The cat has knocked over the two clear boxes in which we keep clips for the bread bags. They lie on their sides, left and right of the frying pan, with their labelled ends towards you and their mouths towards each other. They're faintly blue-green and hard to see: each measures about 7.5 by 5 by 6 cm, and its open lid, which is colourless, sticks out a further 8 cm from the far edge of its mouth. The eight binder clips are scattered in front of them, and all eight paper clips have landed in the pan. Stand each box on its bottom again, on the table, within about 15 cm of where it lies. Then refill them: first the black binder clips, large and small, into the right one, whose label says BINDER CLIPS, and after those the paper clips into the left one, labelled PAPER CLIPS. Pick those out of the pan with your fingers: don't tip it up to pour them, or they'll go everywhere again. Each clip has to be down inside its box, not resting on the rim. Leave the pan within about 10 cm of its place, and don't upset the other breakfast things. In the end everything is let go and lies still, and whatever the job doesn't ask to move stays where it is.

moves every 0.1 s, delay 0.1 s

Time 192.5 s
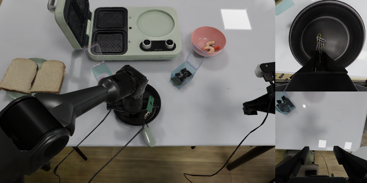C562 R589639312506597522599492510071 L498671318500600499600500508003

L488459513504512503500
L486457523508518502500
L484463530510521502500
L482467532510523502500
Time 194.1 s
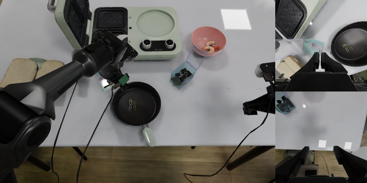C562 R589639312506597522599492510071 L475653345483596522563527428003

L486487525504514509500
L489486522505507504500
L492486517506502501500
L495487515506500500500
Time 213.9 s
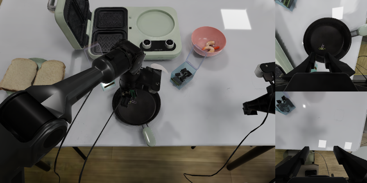C562 R589639312506597522599492510071 L496659333499600507481507402023

L509502490495503498500
L507501491495501498500
L506500492496501497500
L506500492496500497500
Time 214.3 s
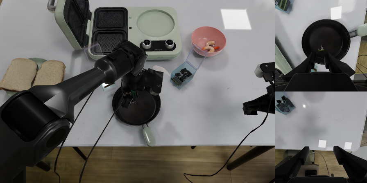C562 R589639312506597522599492510071 L497659332499600506479506402023

L506500492496500497500
L504500494496500498500
L502500496
L501500498
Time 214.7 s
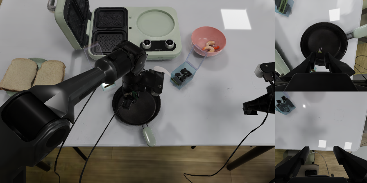C562 R589639312506597522599492510071 L498659331501600503479503402023

hold
hold
hold
L500511500499499502500
L501520499497498503500
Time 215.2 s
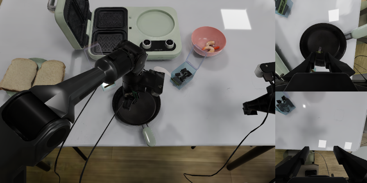C562 R589639312506597522599492510071 L498660330501600502479502402023

L501522499497498503500
L501521500498498502500
L502516500
L502513501
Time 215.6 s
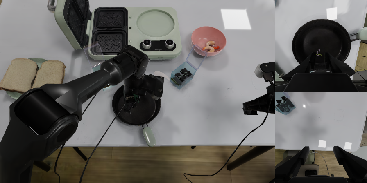C562 R589639312506597522599492510071 L497667330498600497480497402023

L502512501
L501510499
L500508498
L500505498
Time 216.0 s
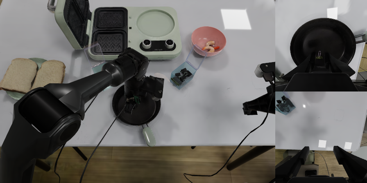C562 R589639312506597522599492510071 L498670330498600498480498402023

L500504498
L500503498
L500503498
L500502498
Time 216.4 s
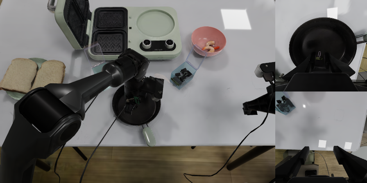C562 R589639312506597522599492510071 L498670330498600498481498402023

L500504499
L500506500
L500507500
L499507499
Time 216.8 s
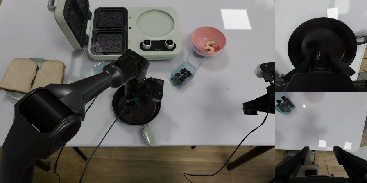C562 R589639312506597522599492510071 L498671330499600499481498402023

L497508497
L497508497
L497507497
L497507497499500501482
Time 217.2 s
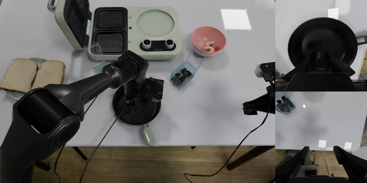C562 R589639312506597522599492510071 L498671330500600500481500402023

L497507497499500502482
L496507496498500502493
L496508496498500502500
L497507496
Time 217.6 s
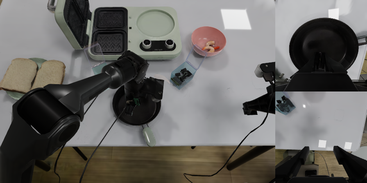C562 R589639312506597522599492510071 L499671330500600501481501402003

L496507496
L496507496
L497507496
L497507496
L497507496
L496507496
L497507496
L497507496
L496507496
L494486499500498502500
L491465502502496502500
L484459509506490502500
L479456519510485502500
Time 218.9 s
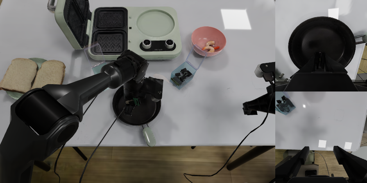C562 R589639312506597522599492510071 L497667329498600500485500401003

L477461526514481502500
L473466528515479502500
L472468528515479502500
L472469528515480501500
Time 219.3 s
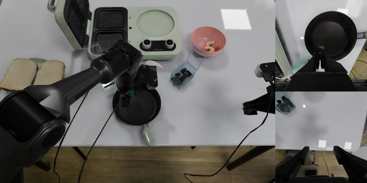C562 R589639312506597522599492510071 L490657336494599512507512401003

L472472529515480501500
L471474530515480501500
L471479531516479502500
L470482532516479502500
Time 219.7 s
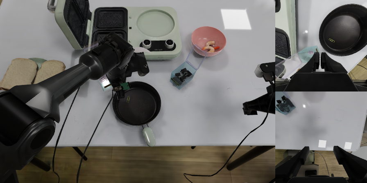C562 R589639312506597522599492510071 L481652342487597521529524407003

L471488531515479503500
L473492531515479503500
L478494526511486503500
L483495523508493502500
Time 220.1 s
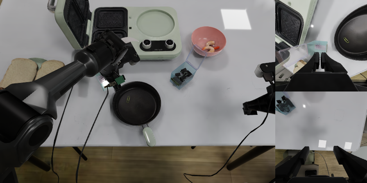C562 R589639312506597522599492510071 L473652348478594527548534419003

L489495519506499501500
L493494518506501501500
L494500517506501501500
L494507516506501502500
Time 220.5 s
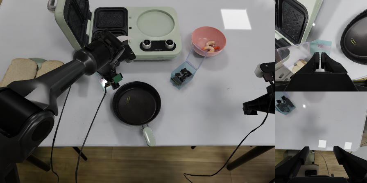C562 R589639312506597522599492510071 L472655350478594527550534421003

L493512516506501502500
L493512515505501502500
L493507515505501501500
L494503514505501501500
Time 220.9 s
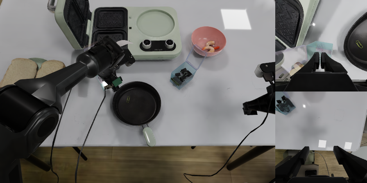C562 R589639312506597522599492510071 L471661351478594527550535421003

L494501514505501501500
L495500513505501501500
L495499513505501501500
L495500512505501502500
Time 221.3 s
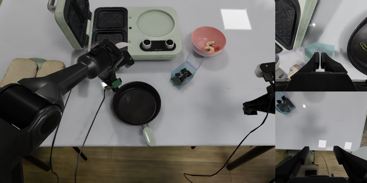C562 R589639312506597522599492510071 L470664352478593528551535421003

L495499511504502502500
L496497508504502502500
L497495506504502502500
L497495506503502502500
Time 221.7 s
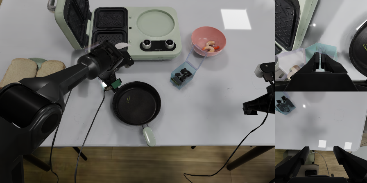C562 R589639312506597522599492510071 L470665353478593529551537422003

L496496506503501502500
L496495506503501502500
L496495506503501502500
L496495506503501502500
L496496506
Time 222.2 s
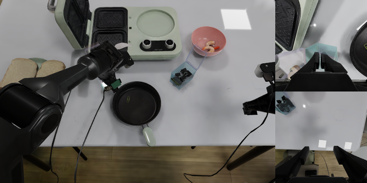C562 R589639312506597522599492510071 L470665353477593530550538422003

L498496505
L500496504
L501496503
L501497502
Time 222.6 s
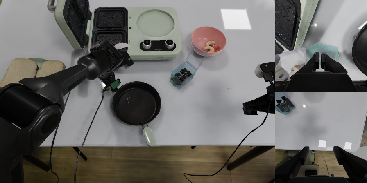C562 R589639312506597522599492510071 L469665353476592531549539422003

L501497502
L501497502
L501497501
L501498501
L501498501
L501498501
L501498501
L500498501
L500498501
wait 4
L500500501500500500507
L500500500500500500507
hold
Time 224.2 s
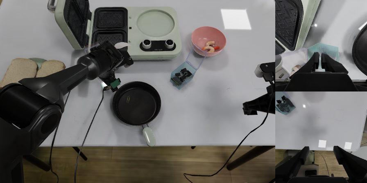C562 R589639312506597522599492510071 L469664354477592532549539422009

hold
hold
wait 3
L502480496500499499500
L505460492500498498500
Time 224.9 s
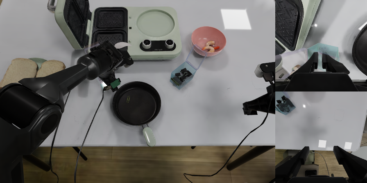C562 R589639312506597522599492510071 L469663354477592532549540422009

L505454491501493494500
L505458490501488490500
L510478486498485487500
L514493483496483486500
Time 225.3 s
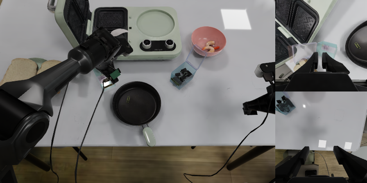C562 R589639312506597522599492510071 L471648352482592534560538429009

L520506477492482486513
L525513473490482487513
L529517469488483488506
L531520468487483489500
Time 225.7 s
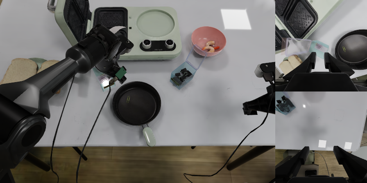C562 R589639312506597522599492510071 L477649346489596525577524441021

L529522469486484490500
L526521472486486492500
L522519476488488494500
L515514482491492496500
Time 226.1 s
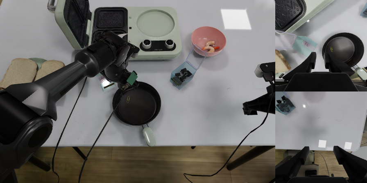C562 R589639312506597522599492510071 L485654339495599514587511452021

L513512484492493497500
L512512484491494497500
L512512484491494497500
L512512484492495497500
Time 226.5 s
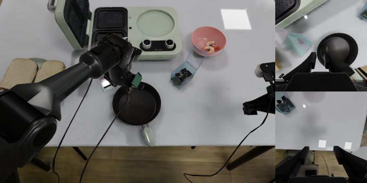C562 R589639312506597522599492510071 L488656336497599510590506458021

L511511484492495498500
L511511485492496498500
L510511485492496498500
L510510485492496498500
